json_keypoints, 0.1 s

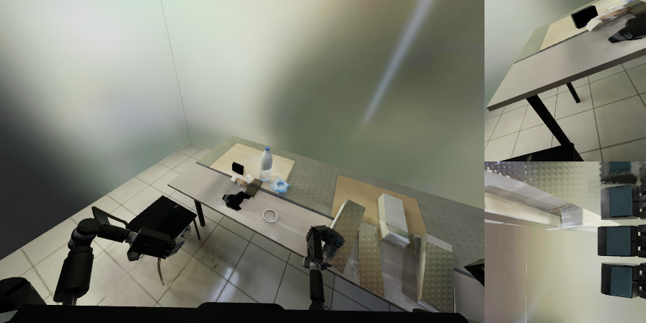R 402 -448 87, -23 -96 -14, -76 27 -60, 36, tips -113 -64 131, -104 -106 131, -80 -125 131, -57 -143 123. L 471 400 117, 90 27 -34, 28 -96 -2, 114, tips -111 42 144, -161 174 130, -136 197 129, -109 216 121. Base. Camera 38 0 904, 79 1 -61, 1 -100 1
{"right": {"points": [430.3, -332.1, 103.6, 423.6, -455.1, 103.6, 381.2, -440.0, 70.1], "thumb": [-113.5, -63.9, 131.4], "index": [-104.5, -106.4, 131.3], "middle": [-80.3, -125.0, 131.5], "ring": [-57.1, -143.1, 123.4]}, "left": {"points": [362.7, 368.1, 158.0, 489.7, 336.0, 116.2, 452.3, 464.6, 118.8], "thumb": [-110.8, 41.8, 144.0], "index": [-160.8, 174.3, 130.0], "middle": [-136.3, 197.1, 129.1], "ring": [-109.5, 215.6, 121.1]}, "base": [0.0, 0.0, 0.000]}

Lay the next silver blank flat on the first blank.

{"right": {"points": [430.6, -331.5, 100.8, 423.4, -454.4, 102.3, 382.5, -440.0, 68.2], "thumb": [-114.0, -63.6, 131.6], "index": [-104.9, -106.9, 131.5], "ring": [-56.8, -142.7, 123.3]}, "left": {"points": [362.8, 368.0, 157.8, 489.7, 336.0, 116.1, 452.3, 464.6, 118.8], "thumb": [-111.5, 41.4, 144.0], "index": [-160.7, 174.2, 130.1], "middle": [-136.2, 196.9, 129.2], "ring": [-109.3, 215.4, 121.2]}, "base": [0.0, 0.0, -0.001]}
